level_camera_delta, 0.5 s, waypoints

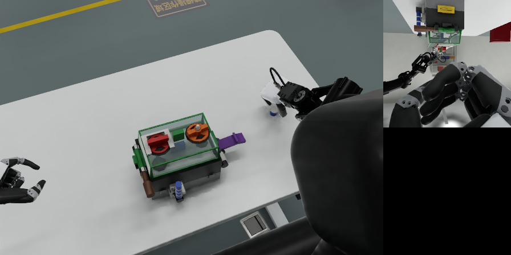R 256 947 708, -8 100 -5, -55 0 84, 42, tips -68 109 188, -75 173 205, -73 119 151, -92 124 140, -112 129 130. L -320 724 369, 82 27 50, -52 0 85, 31, tips 49 112 185, 52 180 196, 53 126 143, 74 131 135, 94 134 126. Camera 968, 0 83 56, 100 0 0

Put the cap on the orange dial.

R500512500499503500458t501505498i499489499 L499500500500500500504t500501500i500499500
